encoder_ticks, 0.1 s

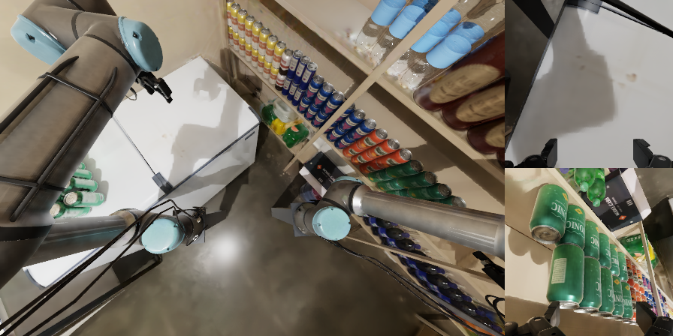R joints -44 -62 78 -58 -54 -153, -126 -848 212, 85 3 -53, -4 100 0, 82. L joints 77 -89 95 -96 -90 17, 513 319 286, 0 0 -100, 50 87 0, 79. Camera 80 -1 757, 26 -4 -97, -6 -100 2
1550,1347,2941,1390,1435,308,82,2927,1037,3127,960,1024,2242,79

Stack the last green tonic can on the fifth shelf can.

done
